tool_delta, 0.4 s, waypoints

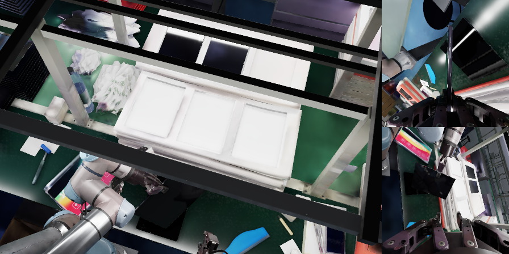R 41 1084 204, 9 67 74, 37 -71 60, 39. L -95 1263 417, 66 73 -14, -32 45 84, 11. Camera 1493, 0 89 46, 100 0 0

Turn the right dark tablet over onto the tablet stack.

R501500499501500500499 L511534520502506430490
